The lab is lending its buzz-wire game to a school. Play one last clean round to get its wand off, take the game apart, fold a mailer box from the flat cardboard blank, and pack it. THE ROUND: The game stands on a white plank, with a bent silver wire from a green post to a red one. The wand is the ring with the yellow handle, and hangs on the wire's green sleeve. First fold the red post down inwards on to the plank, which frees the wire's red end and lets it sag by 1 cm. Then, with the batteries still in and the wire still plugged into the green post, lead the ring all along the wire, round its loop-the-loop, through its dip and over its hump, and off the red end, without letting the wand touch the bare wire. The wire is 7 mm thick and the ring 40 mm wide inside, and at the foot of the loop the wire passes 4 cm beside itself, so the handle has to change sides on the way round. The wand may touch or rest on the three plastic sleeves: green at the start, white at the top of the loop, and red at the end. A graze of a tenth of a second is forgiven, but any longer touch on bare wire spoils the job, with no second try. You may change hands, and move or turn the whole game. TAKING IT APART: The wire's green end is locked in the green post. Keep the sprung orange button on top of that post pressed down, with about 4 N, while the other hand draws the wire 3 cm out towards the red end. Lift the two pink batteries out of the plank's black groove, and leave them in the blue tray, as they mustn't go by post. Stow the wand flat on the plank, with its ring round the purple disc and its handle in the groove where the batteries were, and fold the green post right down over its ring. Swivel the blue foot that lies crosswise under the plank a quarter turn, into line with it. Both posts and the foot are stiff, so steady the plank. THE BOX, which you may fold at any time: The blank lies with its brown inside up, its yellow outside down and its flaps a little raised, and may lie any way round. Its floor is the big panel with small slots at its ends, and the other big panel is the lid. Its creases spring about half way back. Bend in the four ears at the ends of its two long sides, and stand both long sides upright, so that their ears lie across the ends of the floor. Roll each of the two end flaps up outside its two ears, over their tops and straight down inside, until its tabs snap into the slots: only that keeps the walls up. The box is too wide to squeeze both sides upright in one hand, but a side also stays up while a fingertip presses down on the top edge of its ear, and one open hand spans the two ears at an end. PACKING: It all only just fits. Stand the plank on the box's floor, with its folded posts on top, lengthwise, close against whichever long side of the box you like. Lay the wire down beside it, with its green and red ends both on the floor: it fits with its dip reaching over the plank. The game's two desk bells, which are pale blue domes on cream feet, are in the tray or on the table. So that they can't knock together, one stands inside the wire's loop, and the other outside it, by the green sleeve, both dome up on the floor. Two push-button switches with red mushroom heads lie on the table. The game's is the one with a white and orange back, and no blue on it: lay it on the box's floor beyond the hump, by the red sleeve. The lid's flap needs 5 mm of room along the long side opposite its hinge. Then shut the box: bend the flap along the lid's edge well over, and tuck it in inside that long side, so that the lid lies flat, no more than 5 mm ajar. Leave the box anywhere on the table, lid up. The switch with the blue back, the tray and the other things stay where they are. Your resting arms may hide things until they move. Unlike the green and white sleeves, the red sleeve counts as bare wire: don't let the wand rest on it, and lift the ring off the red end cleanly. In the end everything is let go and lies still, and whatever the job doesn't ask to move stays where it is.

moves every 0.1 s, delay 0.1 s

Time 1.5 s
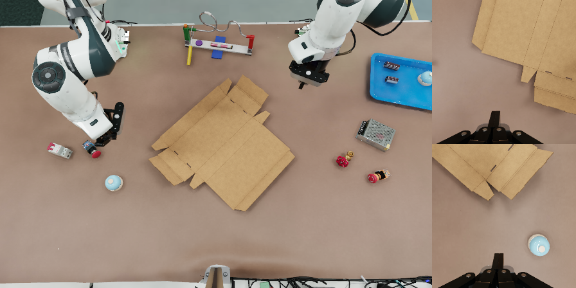C569 R411708335500600500507500400001e373598439 L567690378502600500413501548000e623590477

R537556505499454501500 L449549556500507502500
R537555504499454501500 L448548556500507502500
R535553505500456501500 L449547554499508501500
R534552506500458500500 L450548552499509500500
R523535503500471500500 L446548551500509500500
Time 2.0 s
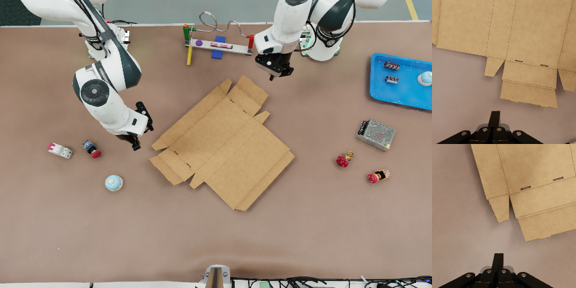C569 R425729337500600501559500419001e376603430 L548708399502600499419502559000e621591477

R512519500499483500500 L443548552501508501500
R504505498499492501500 L441548552501508502500
R501497496498496501500 L442549552501508502500
R500495496498497501500 L446549550500508500500
R500495496499497501500 L449548548500508499500
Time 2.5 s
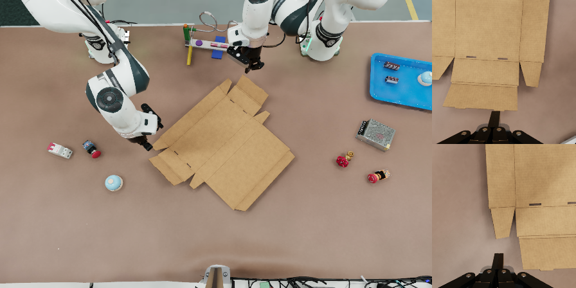C569 R428735338501600501569500428001e377606426 L528725420500600499426501567000e613591468

R501496498 L462533532500506500500
R501497499 L474518517501503501500
R500498501 L486507502
R499499502 L493499494
R498499502 L496497493
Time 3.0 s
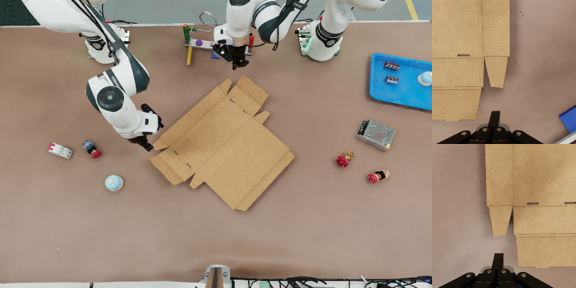C569 R428734337500600500571500429001e377606426 L519734429500600502429499570000e606594457

R498499502 L498497493
R498499501 L499498494
L500499496
L500499498
hold
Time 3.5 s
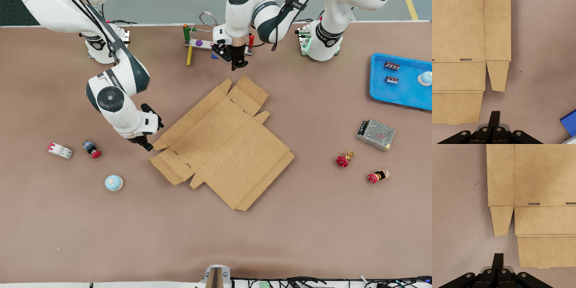C569 R428734337500600501571500429001e377606426 L518734428500600500429500571000e605594457

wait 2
R500513499499501500500 L498513501
R500527498 L495525502501500501500
R501537497 L495536503
R502546496 L496544505503500500500
R504539495 L498537506504500500500
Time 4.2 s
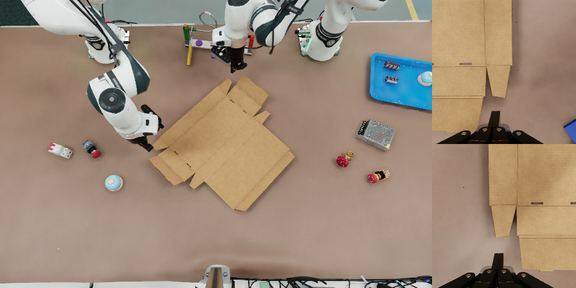C569 R427739338499600501571501430001e378607424 L518739426499600497429502571000e603596452

R504536495498502499500 L497533507504500500500
R505531495498502499500 L496527505
R505528495498503499500 L495523503
R505523495498503499500 L496519503
R504521496499503499500 L497517503
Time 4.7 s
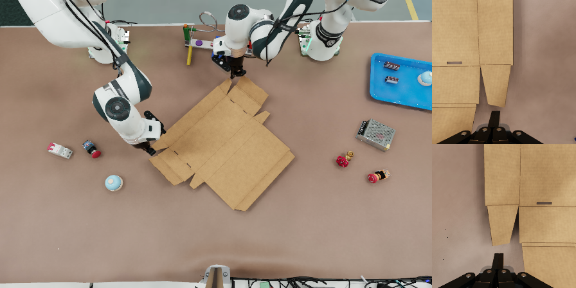C569 R427749337499600500572501430001e379611419 L518749427499600500429500571000e598600444

R503519497 L498515503500500499500
R503518497 L499514502
R503518497 L499514502
R503519497 L500514502
R503519498 L500514502
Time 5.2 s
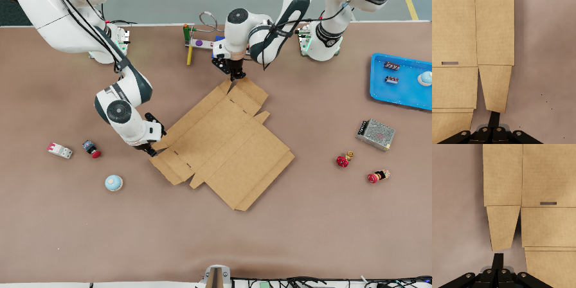C569 R427752338500600501572501430001e379613417 L518753427500600499429501571000e596602441

R503518498 L500512502
R503515498 L499509503
R503512498 L498507503
R504510498 L498505503
R504509497 L498504503
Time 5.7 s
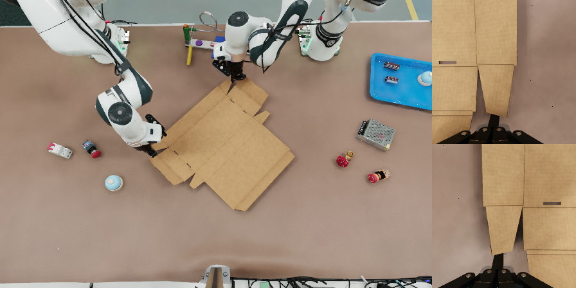C569 R427754338500600501571501430001e379614416 L518755427500600499429500571000e595603440

R503508498 L499504502
R502506499 L499503502
R501503499
hold
hold
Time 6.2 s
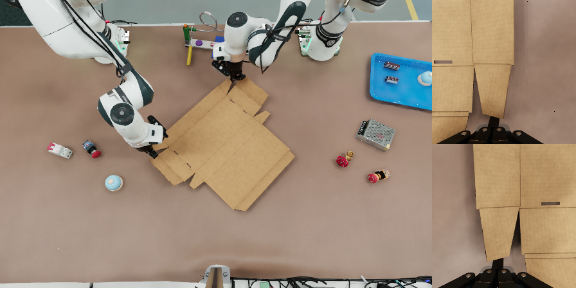C569 R428757337500600500570500428001e380615415 L518756428500600500429500571000e594603439

R500498499
R500498499
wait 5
R503497508501500501500 L498497495500500499500
R507495514502501501500 L495495490
R510489514 L495489486
R512483512 L498485485
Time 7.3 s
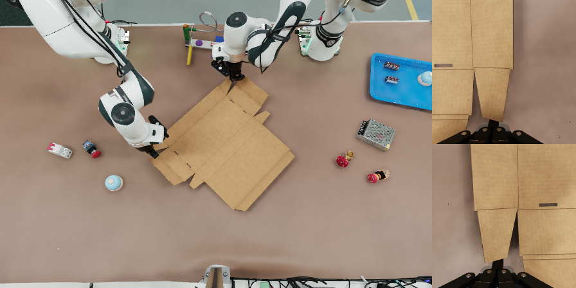C569 R429757338500600500570500428001e380615416 L516755426499600499429500570000e594603439

R512478510 L500482486
R513475509 L501478487
R514475511 L501475488
R514475513 L500472489
R516475515 L499471488
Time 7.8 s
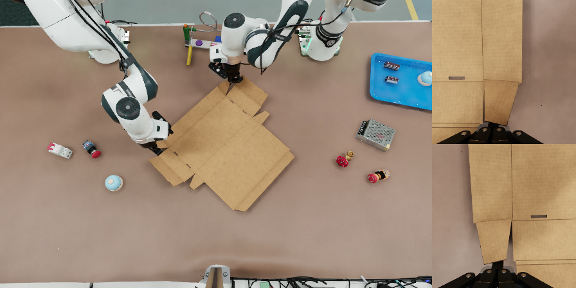C569 R434750339499600499570500428001e381612419 L514750420499600498429501570000e596603439

R517475517 L498471488
R515475515502500499500 L500472490501501498500
R513475513503499498500 L503473493502501498500
R508473500502499499500 L512467499502501499500
R504470487501498499500 L521461504502501500500
